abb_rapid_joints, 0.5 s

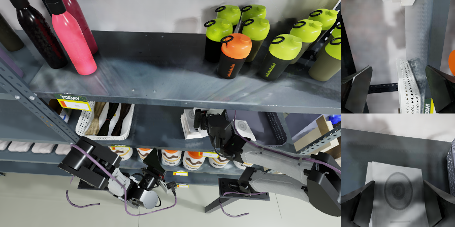R joints 51 61 26 18 40 11, 278 -128 159, 96 18 -22, 18 -98 -1, 72. L joints -110 101 12 53 -82 55, 99 82 73, 89 -45 -8, -6 4 -100, 87. Camera -177 1 820, 56 3 -83, 6 -100 0
T_ROB_R: MoveAbsJ [51.5,60.6,25.6,18.3,39.8,11.1], vmax, fine, tool0;
T_ROB_R: g_MoveTo 72.0;
T_ROB_L: MoveAbsJ [-110.4,100.5,12.4,52.6,-82.2,55.0], vmax, fine, tool0;
T_ROB_L: g_MoveTo 86.6;

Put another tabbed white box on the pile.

T_ROB_R: MoveAbsJ [54.1,66.2,29.9,20.0,41.5,11.0], vmax, fine, tool0;
T_ROB_R: g_MoveTo 32.2;
T_ROB_L: g_MoveTo 87.0;
